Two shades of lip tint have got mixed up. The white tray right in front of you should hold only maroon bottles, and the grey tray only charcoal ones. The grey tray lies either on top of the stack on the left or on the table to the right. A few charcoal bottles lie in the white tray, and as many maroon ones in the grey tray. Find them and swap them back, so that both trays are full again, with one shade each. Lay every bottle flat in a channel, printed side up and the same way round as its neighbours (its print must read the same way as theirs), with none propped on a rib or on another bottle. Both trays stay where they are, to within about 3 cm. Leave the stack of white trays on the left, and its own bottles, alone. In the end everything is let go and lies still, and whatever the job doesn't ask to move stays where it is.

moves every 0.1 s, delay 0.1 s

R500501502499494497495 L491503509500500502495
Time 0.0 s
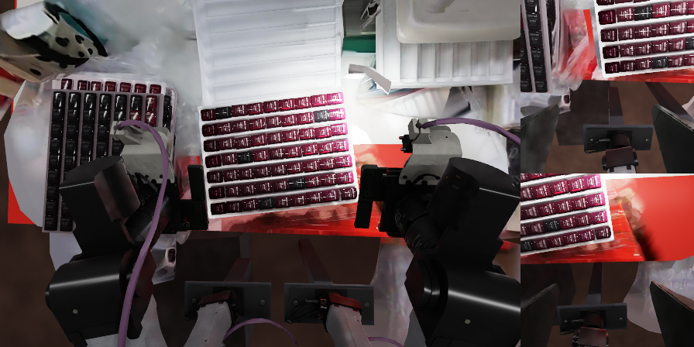C586 R548635247502586550600500495087 L458635246503590544600498498087

R499503505497488494495 L483507518499499503495
R500505508496484493490 L475514525497499504490
R500505510496482492490 L470516528496500505490
R500501510498483492490 L472512525498501505490
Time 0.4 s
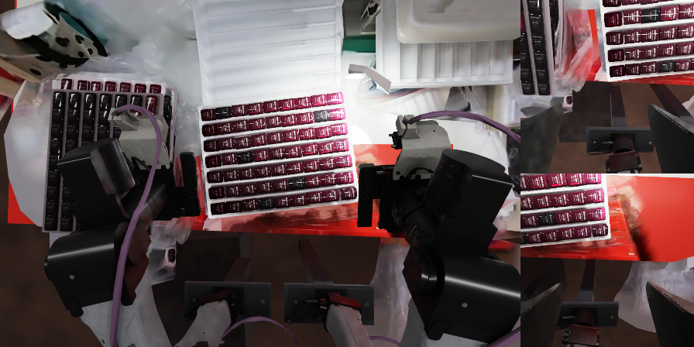C586 R548638248500589546600497505077 L454640251502592539600499499078

R500498510499483492490 L471510524499501506490
R500497512500483492490 L470511523499502506490
R500497513500483492490 L469513523498501505490
R500498513500483492490 L468517522497501505490
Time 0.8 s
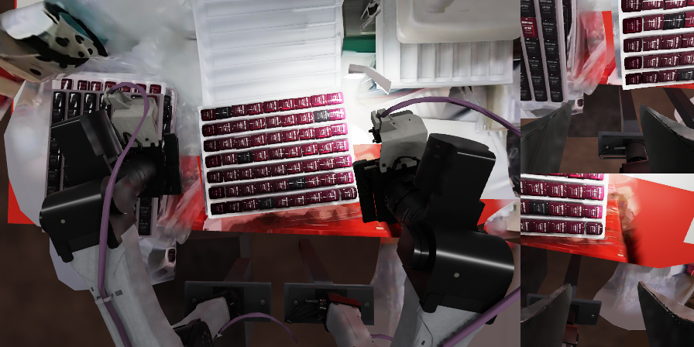C586 R548641250498591542597493521062 L446648258499594533600501499063

R500498514500483492490 L467518521497502505490
R500498514500483492490 L468517520497502505490
R500498514500483492490 L467518518497502504490
R500499515499483492490 L467520517497502504490
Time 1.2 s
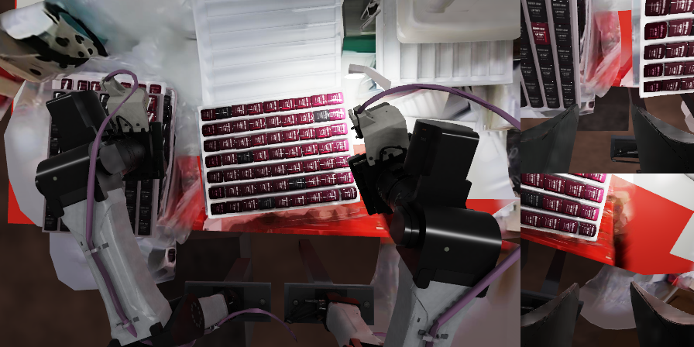C586 R547643253496592538592488537047 L437658264498597525600502498048

R499499515499483492490 L467520516498502504491
R499500516499483493493 L467522515497502504495
R499501516500483493500 L467523513497502503500
R499500516500483493500 L467523512497502503500
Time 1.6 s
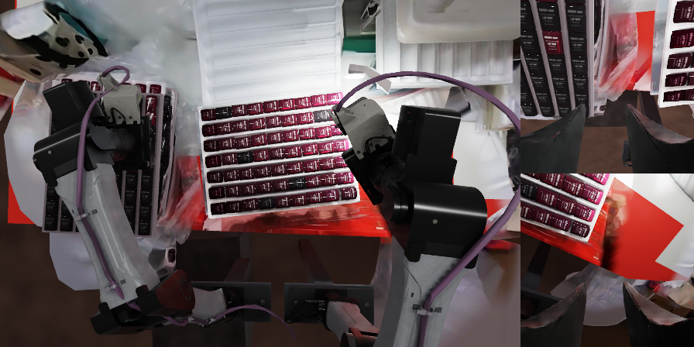C586 R547646257495594533584486553035 L429668267498598518600503497038

R498501517500482493500 L467525510497502503500
R498502519500482493500 L467525509497502503500
R498502519500482494500 L469525508497503503500
R497502521500482494500 L469527506497503502500
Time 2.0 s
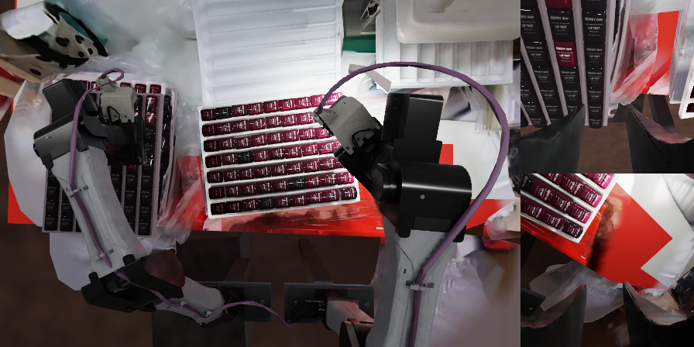C586 R546650260494596529573485566035 L420679268498599511600502496038

R496503522501482494500 L469528505496503502500
R495503521501483494500 L470526504497502502500
R495506524500480493500 L472527503497502502500
R494509528500478493500 L475528502498502501500
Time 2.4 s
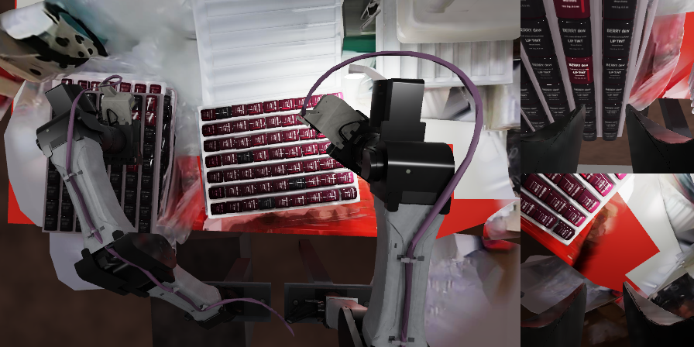C586 R544654265493597524560485578035 L413691268499600503600501495038

R492514531499476493500 L479523501499502501500
R491517531498475493500 L483519500499501501500
R490519533498474494500 L489510500
R490521534499473494500 L493506500
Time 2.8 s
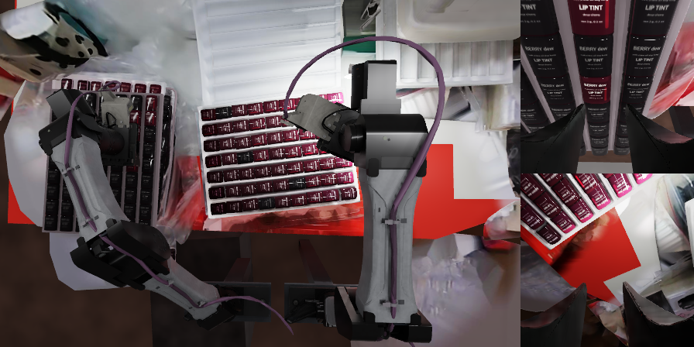C586 R541661271493598516540488591035 L408698268500600502600500494038

R489524534499475494500 L495503500
R488526533499476495500 L495502500
R490519528500481496500 L495502500
R491521527500483496500 L495502500
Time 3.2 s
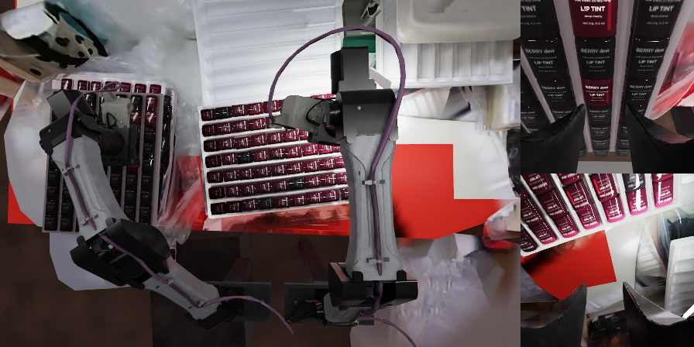C586 R538672279494599509517492598035 L408699268499600501600501494038

R490522528500484497500 L496502500
R489527530500484497500 L497500501
R489532528500486497500 L499499502
R490532526500489498500 L499498502
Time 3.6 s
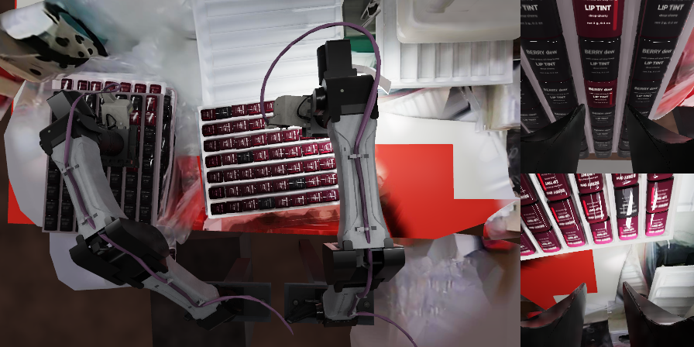C586 R535682286495600505502495600035 L407700267499600500600501494038

R492529523500491498500 L499498502
R494520518500494498500 L500498502
R493516515501496499500 L500498502
R492512514502497499500 L500498502
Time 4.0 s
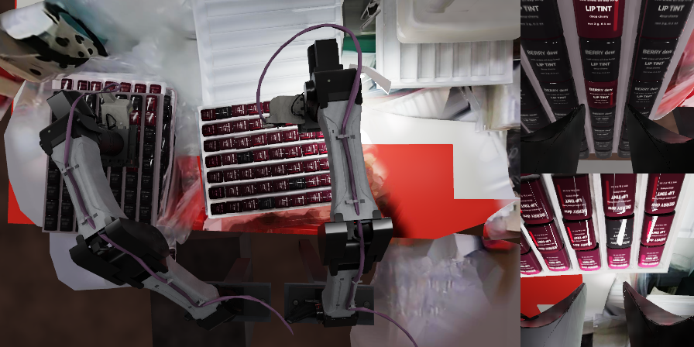C586 R534693290495600500494499600035 L407700267499600500600501494038

R492512513503498499500 L499498502
R493512511 L500498502
R494512507500499499500
R495511503
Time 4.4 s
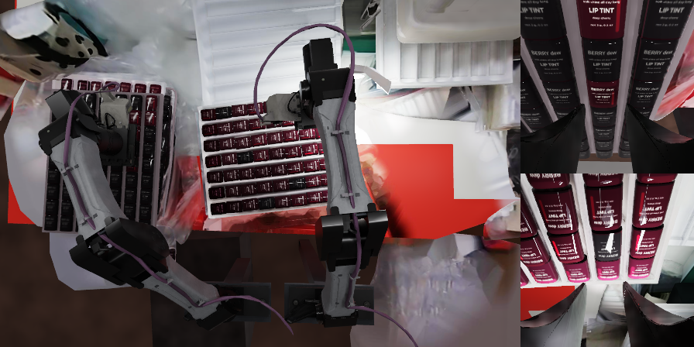C586 R532696293495600503493497600035 L406700268499600501600501494038

R495512503
R495509503
R494508504
R494511502499499499500
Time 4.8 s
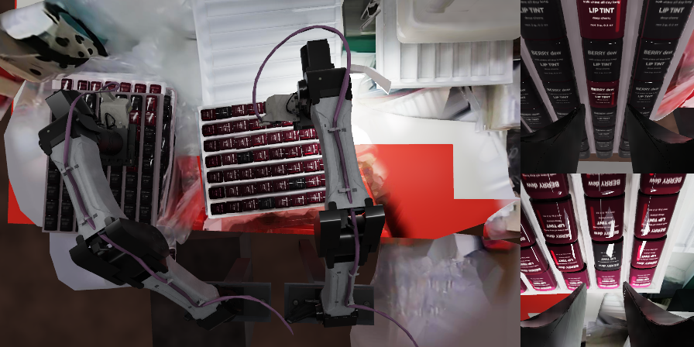C586 R531699293495600501492498600035 L406700268499600501600501494038

R495512499
R496511499
R497508500
R497507500
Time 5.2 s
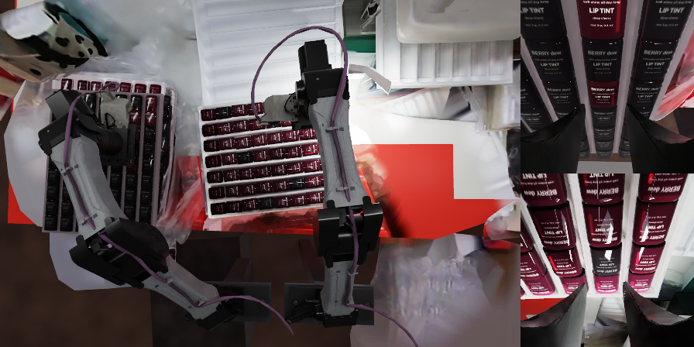C586 R531700293495600501492499600035 L406700268499600501600501494038

R497507500
R497507500
R498506500
R499504500
